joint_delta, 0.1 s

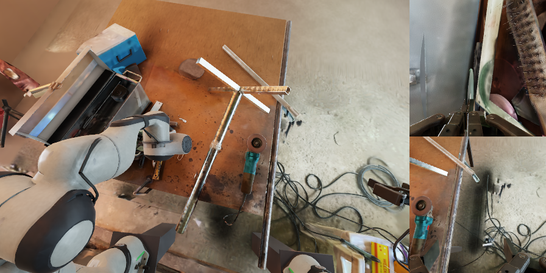R joints -6 -65 -8 -162 0 125 -9, 348 -445 413, 50 2 -87, -4 -100 -4, 88. L joints -6 26 -11 -129 72 116 -62, 516 426 86, 18 79 -58, -11 -57 -81, 3. Camera 266 43 934, 33 5 -94, 9 -100 -3

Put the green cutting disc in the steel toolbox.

L488433476529376400556497
